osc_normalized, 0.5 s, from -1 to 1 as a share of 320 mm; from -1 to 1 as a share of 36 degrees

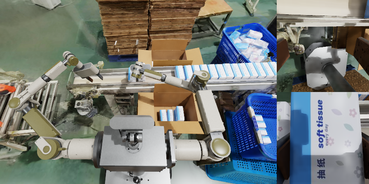R 661 -33 91, 50 -5 -86, 0 -100 5, 55. L 541 309 146, 10 -33 -94, 1 -94 33, 83. Camera -143 -34 1091, 52 2 -86, 1 -100 -2

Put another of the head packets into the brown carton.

[0.001, 0.005, 0.077, 0.000, 0.000, 0.000, -0.01, 0.000, 0.000, 0.000, 0.000, 0.000, 0.000, -1.00]
